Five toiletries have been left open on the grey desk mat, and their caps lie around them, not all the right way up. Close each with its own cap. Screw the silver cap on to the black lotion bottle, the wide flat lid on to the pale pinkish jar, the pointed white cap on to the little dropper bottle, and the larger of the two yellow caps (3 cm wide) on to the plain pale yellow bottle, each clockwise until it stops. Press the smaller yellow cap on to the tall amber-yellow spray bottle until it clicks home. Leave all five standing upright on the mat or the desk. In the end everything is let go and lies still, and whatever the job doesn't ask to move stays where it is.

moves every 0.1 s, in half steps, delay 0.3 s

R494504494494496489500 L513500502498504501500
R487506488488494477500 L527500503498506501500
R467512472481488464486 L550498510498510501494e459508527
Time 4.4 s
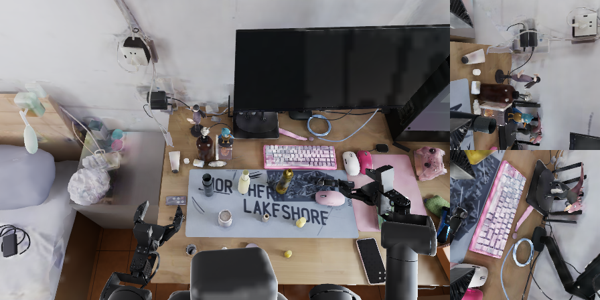C561 R611751362473560575593497536108e607724234 L445749337516525595599498484108e424726191

R447518457475484458486 L568500512498512501494e455516539
R430526440471478459475 L586500514498514501490
R423526432468474463481 L590502515498512501492
R425530425467474467480 L593500516500512500491
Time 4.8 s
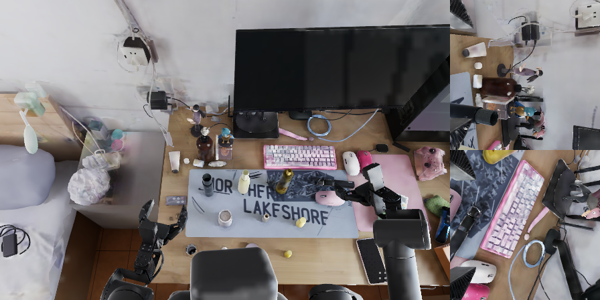C561 R607753358481572567590484541103e612719236 L451749338520527594598498480107e421727195

R425526425470474470487 L591504517498512501494e497534556
R434524434476480479488 L590510515498512501494e500532559
R445518445480482486493 L592510514498512501500
R451518439478484487491 L589514513498512501495
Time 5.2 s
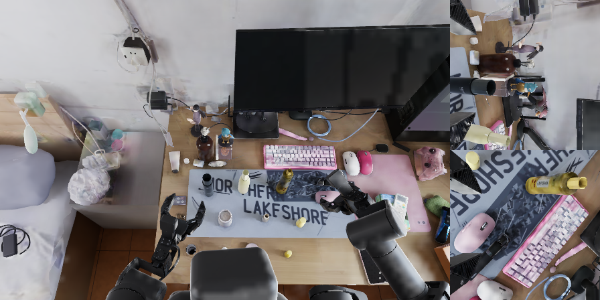C561 R593759343493589546576475560077e620708242 L469751341527529592596499472096e420733204

R444522420473480484494e519404583 L590512515498512501500
R435528400469476484493e507418587 L588518515498512501500
R434530392469476485500e495442587 L588518515498512501500e518524562
R435536389470476487495e483470578 L588522513498510501500e516520562
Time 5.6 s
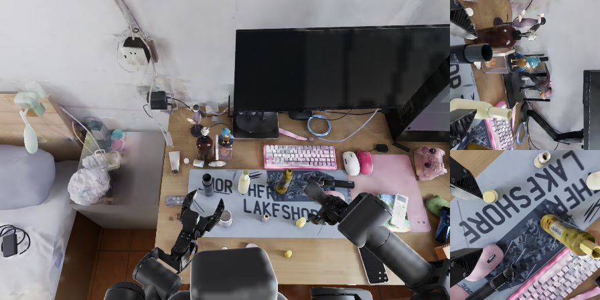C561 R580765331496595532566479572066e624697253 L486754344534531589593499464091e422740215

R434542392471476491500e474496571 L589520513498512501500
R441546413475480496500 L581518512498512501500
R452548432480484498500 L570516511498510501500
R473544459489490500500 L551514507498506501500
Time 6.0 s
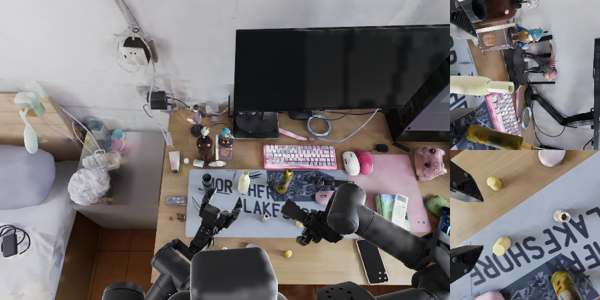C561 R567772311500599512552490585060e623690266 L503758347540533585591499458090e427744225

R484540472494496500500e493506511 L537510504e496504537
R493522486e499492509 L520504502e487502530
R500506494 L507498502
hold
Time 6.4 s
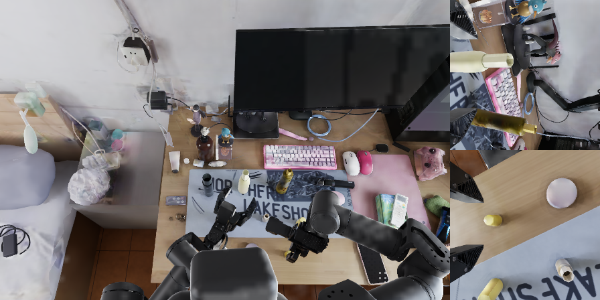C561 R559781299500600501544499590059e619694273 L515762349545535583588499453090e432746232

hold
hold
hold
R499520498 L502500499500502500500
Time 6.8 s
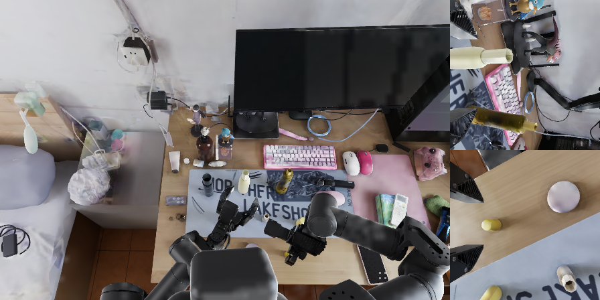C561 R558783298500600500544500590059e618694274 L517762349545535582588499453090e430746236

R497542497498498501500
R495554487
R496554489 Le483498517
R499544490e496500506 Le480498520
R499536492e497494510
R504522499499500498460
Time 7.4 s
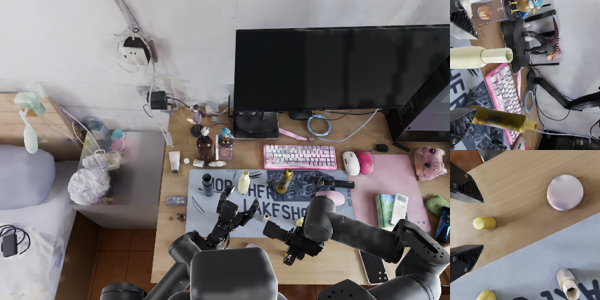C561 R558791299500600501543499590059e618696273 L517762349545535582588499452090e430746236

R502514499500500500460
R500508500500500500460
R499502498500500500478 Le491498510
R501502496500500500488 Le491498510
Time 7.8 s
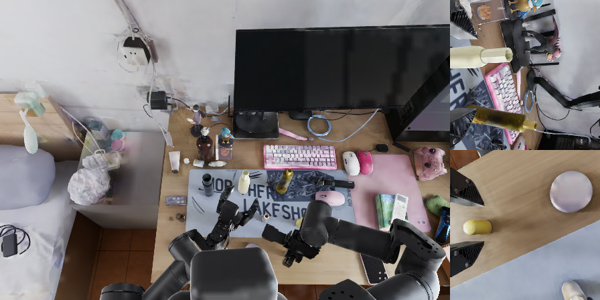C561 R558797297500600500543500590040e617697274 L517762349545535582588499452090e427746239

R501502496500500500488
R499480498500500500488 L508502497500502500500
R499458498499502498490 L511506496
R502430525502512499490e505462515 L523512494499504503494
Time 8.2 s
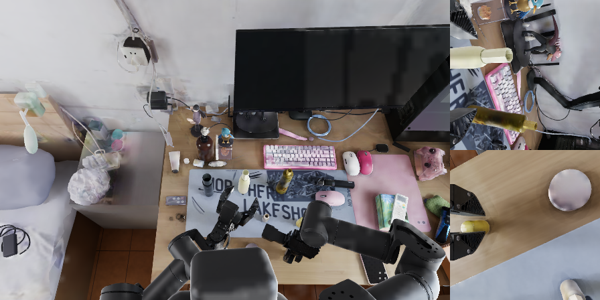C561 R558798298500600500543500590022e617696274 L517762349545535582588499452090e426746240

R505414543503520501490e507450519 L535516490499506503494
R510412577504526499490 L545516490500506500493e510502522
R510418594504530499490 L550516491500506500500e513502525
R508420607504532499490 L552514496498506501500
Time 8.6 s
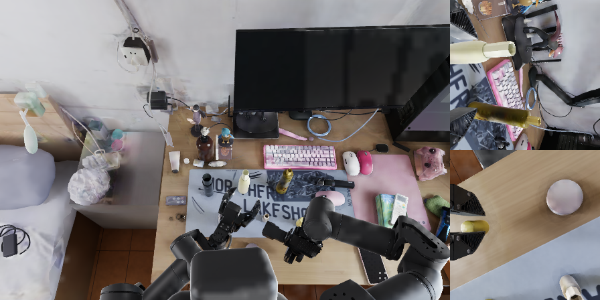C561 R557788298499600498548502588022e618692276 L520764348547536581587500450087e427746241

R510424605502530499490 L553510500498506501500
R507426604502530499490 L553508507501506502500
R505426604504532499490e474444545 L553506511499506503500e524498543
R503426603504534499490e470438547 L552504515498506501500e522496550
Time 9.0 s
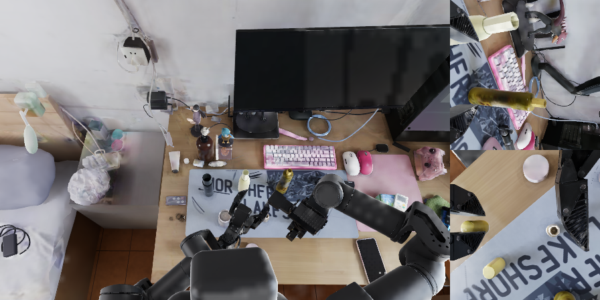C561 R559771315500600499566501575022e616684282 L530767347550536579585499447082e431747245

R505422602503536497490 L550498521500506500500
R503424603501536497490 L549500523500506500500
R500426602502536499490 L549502525
R499436594504536499490 L539504526500502500500e522490550
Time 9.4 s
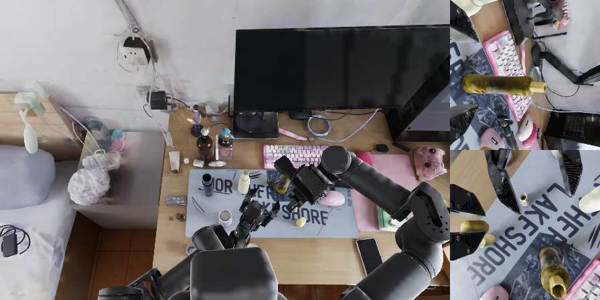C561 R559757334499600499582501558022e611674291 L540769349553538576582500443082e437746253

R499448585501534497490 L534506524500504500500e512486553
R499478562501524497490 L521504524
R500502542502516499490e471482519 L517504517
R502510516500508500490e484488510 L511500507
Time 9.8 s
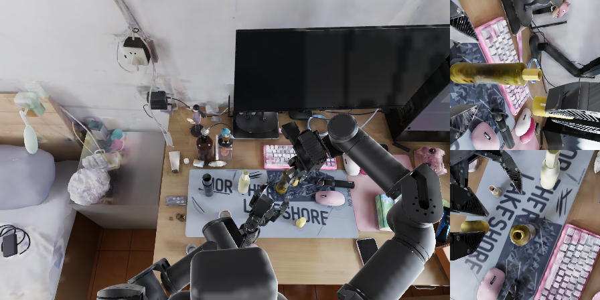C561 R559743353499600499594501535022e602665299 L549770353555538574581499441082e442745260

R505500507 L505498502e498496513
Le496496512
hold
hold
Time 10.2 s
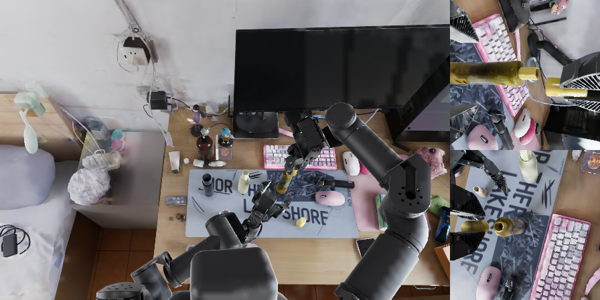C561 R559742360499600500597501525022e597662303 L551771356555538574580499440082e444744264

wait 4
L510510518
L523518536
L531518544
L531516546e530474555
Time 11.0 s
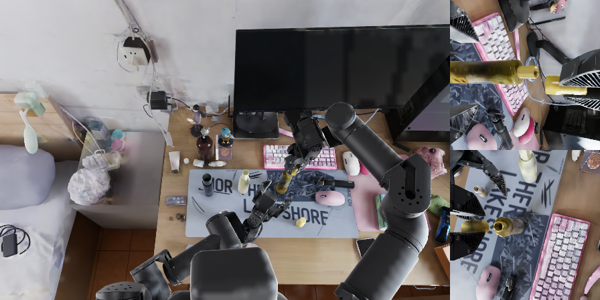C561 R559742360500600500597500525022e597661303 L552772357555538574580500440082e444743266

L525514540e515468565
L520508533
L517504519503500503460
L512502511501500502460e505478537
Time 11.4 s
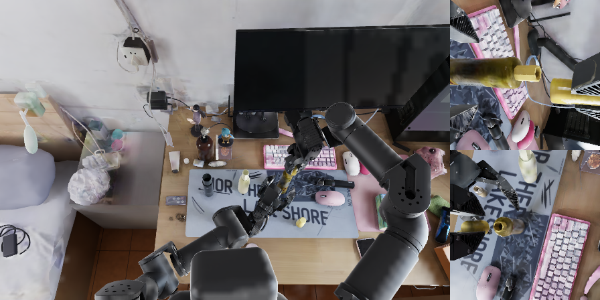C561 R559742360500600500597500525022e597661303 L557776365555538574580498441082e449740273

L508498506501502502460
L505496502503502501473
L502500499500500500484
L502502499500500500487
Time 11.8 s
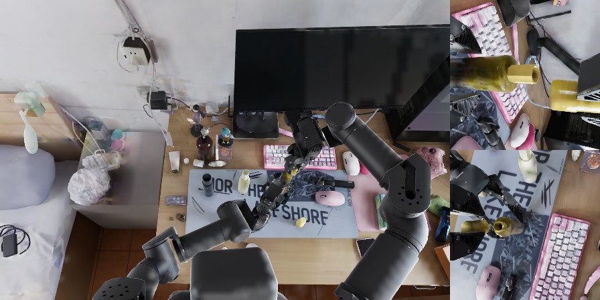C561 R559742360500600500597500525022e597661303 L560777369555539574581499441050e450735282

L502500499500500500487
L499502498500500500487
L501500497
R498504511
